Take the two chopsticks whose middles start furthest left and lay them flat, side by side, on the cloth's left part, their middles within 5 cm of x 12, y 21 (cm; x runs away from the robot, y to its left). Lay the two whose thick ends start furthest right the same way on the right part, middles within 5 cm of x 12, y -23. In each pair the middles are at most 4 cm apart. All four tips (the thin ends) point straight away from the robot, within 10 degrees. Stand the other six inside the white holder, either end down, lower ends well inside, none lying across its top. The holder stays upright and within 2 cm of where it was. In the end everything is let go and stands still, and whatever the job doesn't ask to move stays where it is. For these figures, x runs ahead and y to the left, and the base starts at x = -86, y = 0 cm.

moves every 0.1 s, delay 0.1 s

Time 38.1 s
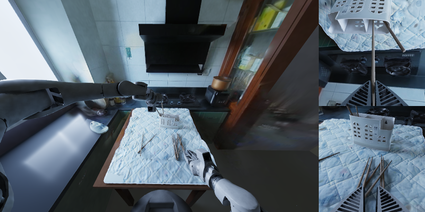C533 R545642330481556581597500523020e561582177 L504594412533558575406514530005e407517305 E500533

L503517499
L503517499
L502512499
L502512499
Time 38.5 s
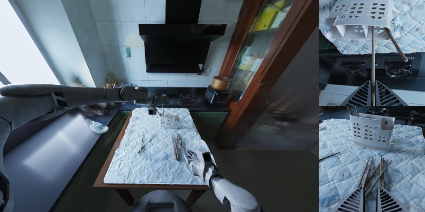C533 R545642330481556581597500523020e561582177 L505600411533558574406515530005e409521306 E500533

L502513499
L502517498
L503517499
L503517499
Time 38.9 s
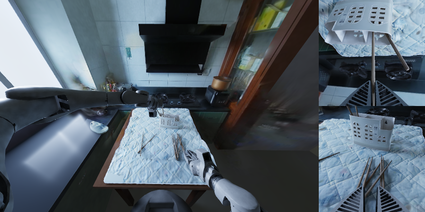C533 R545642330481556581597500523020e561582177 L506604411533558574406514530005e409523306 E500533

L503517499
L502517499
L503517498
L502512499
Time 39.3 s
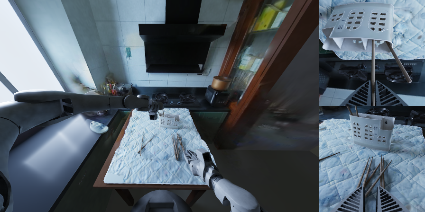C533 R545642330481556581597500523020e561582177 L506610411533558574406514530005e411526307 E500533

L501506499499500500515
L501502500500500500515
L501501499500500500512
hold
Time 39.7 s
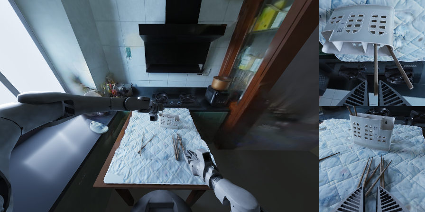C533 R545642330481556581597500523020e561582177 L507612411533558574406515530017e411527308 E500533

hold
hold
hold
L493484484
L486467469
